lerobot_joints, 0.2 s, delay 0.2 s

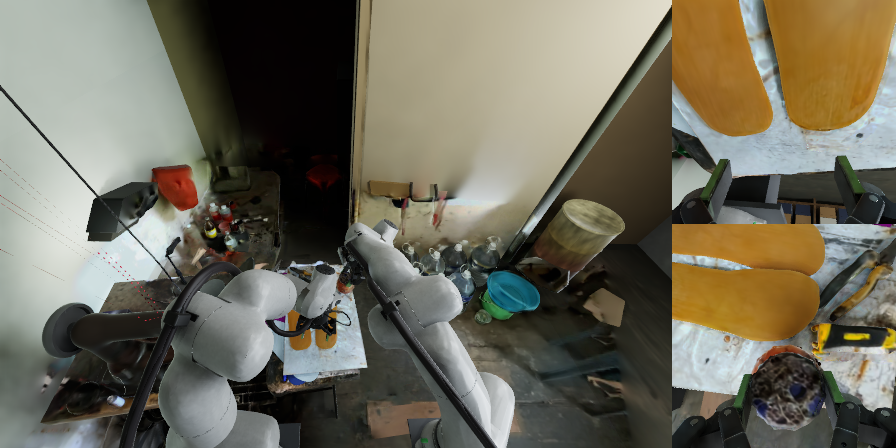R joints 52 38 -42 -103 64 113 -125, 583 -18 117, -14 50 -85, 96 27 0, 59. L joints -8 8 -21 -142 4 131 -26, 339 116 78, -27 16 -95, -9 -99 -14, 86. Camera -114 42 1160, 71 -2 -71, -3 -100 -1
{"right_j1.pos": 52.3, "right_j2.pos": 38.4, "right_j3.pos": -42.0, "right_j4.pos": -102.6, "right_j5.pos": 64.1, "right_j6.pos": 112.9, "right_j7.pos": -124.9, "right_grip.pos": 69, "left_j1.pos": -7.8, "left_j2.pos": 8.0, "left_j3.pos": -21.2, "left_j4.pos": -142.0, "left_j5.pos": 4.5, "left_j6.pos": 131.1, "left_j7.pos": -26.2, "left_grip.pos": 100}

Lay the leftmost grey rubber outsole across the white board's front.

{"right_j1.pos": 52.3, "right_j2.pos": 38.4, "right_j3.pos": -42.0, "right_j4.pos": -102.6, "right_j5.pos": 64.1, "right_j6.pos": 112.9, "right_j7.pos": -124.9, "right_grip.pos": 23, "left_j1.pos": -9.6, "left_j2.pos": 0.8, "left_j3.pos": -21.5, "left_j4.pos": -148.2, "left_j5.pos": 27.7, "left_j6.pos": 127.8, "left_j7.pos": -40.6, "left_grip.pos": 100}
